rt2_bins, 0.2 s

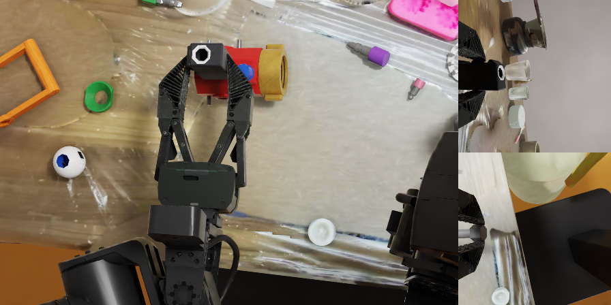R 115 -212 75, -14 7 -99, 28 96 3, 24. L 314 22 100, 99 -2 -10, -3 -99 -12, 39. Camera 146 -210 901, 8 25 -96, 2 -97 -25

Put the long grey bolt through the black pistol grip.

0 142 144 151 146 140 112 255 128 128 128 128 128 128 255
